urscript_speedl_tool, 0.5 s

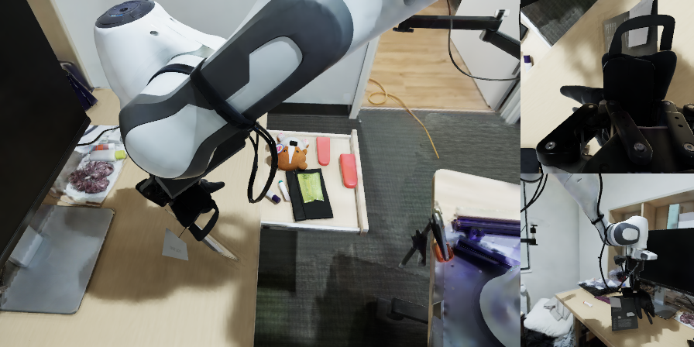R -138 533 369, 3 100 -2, -70 0 -71, 37. Camera 723, 0 78 62, 100 0 0

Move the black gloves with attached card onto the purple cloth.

speedl(in_tool([0.025, 0.043, 0.003, -0.01, 0.00, -0.99]), a=5)
rq_move(254)
